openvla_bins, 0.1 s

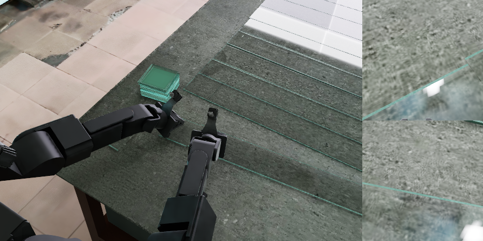R 95 50 1312, 21 -19 96, 97 18 -18, 8. L -3 3 1380, 65 7 76, 56 62 -54, 9. Camera 1055, 0 -67 -75

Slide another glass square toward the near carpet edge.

130 126 135 129 128 128 24 129 129 130 129 129 127 23
